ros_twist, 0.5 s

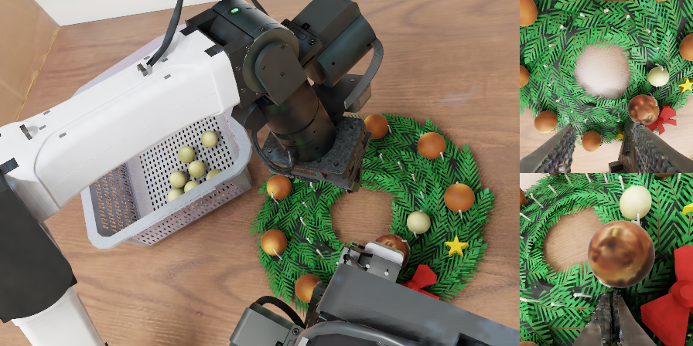R 207 -16 30, 78 -1 -63, -23 -93 -28, 0. L 297 13 139, 1 -2 -100, -23 -97 2, 44. Camera -2 -201 699, 43 44 -79, 21 -90 -39

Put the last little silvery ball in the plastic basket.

right_twist: {linear: {x: 0.000, y: 0.001, z: 0.000}, angular: {x: 0.00, y: 0.00, z: 0.00}}
right_gripper: {position: 0.000}
left_twist: {linear: {x: -0.010, y: -0.113, z: -0.076}, angular: {x: 0.01, y: 0.00, z: -0.05}}
left_gripper: {position: 0.045}
